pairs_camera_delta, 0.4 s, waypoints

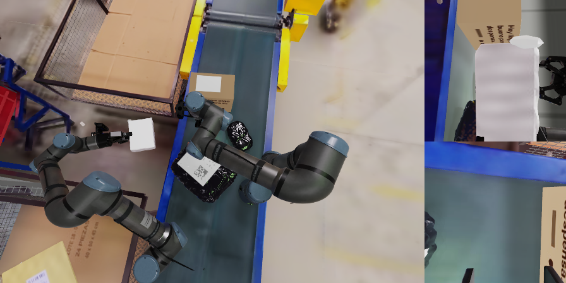R -66 -132 1069, 0 7 100, 5 -100 6, 61. L -440 -34 1104, 97 -20 13, 7 -28 -96, 42. Camera 1594, 0 -26 -97

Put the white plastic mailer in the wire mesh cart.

R: position x=+0 y=+0 z=+0 grip=-1 | L: position x=-148 y=+141 z=-30 rotation rx=-1.0 ry=-4.9 rz=-9.5 grip=-39
